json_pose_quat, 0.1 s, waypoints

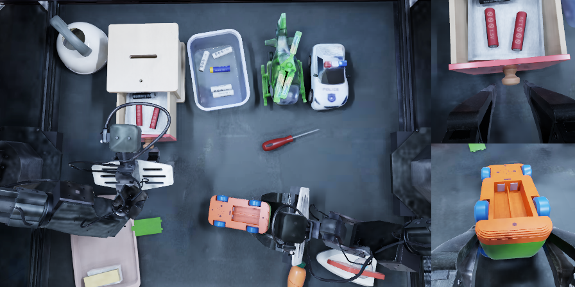R -92 -71 46, 13 82 -55, 99 -16 0, 60. L 44 165 68, 56 1 -83, 0 -100 -1, 34. Camera -11 -10 749, 11 4 -99, 1 -100 -4
{"right": {"position": [-0.092, -0.071, 0.046], "rotation": [0.308, -0.670, -0.572, -0.359], "gripper": 0.060}, "left": {"position": [0.044, 0.165, 0.068], "rotation": [0.003, -0.956, 0.001, -0.293], "gripper": 0.034}}

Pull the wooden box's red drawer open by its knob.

{"right": {"gripper": 0.019}, "left": {"position": [0.040, 0.164, 0.117], "rotation": [0.015, -0.972, -0.007, -0.236]}}
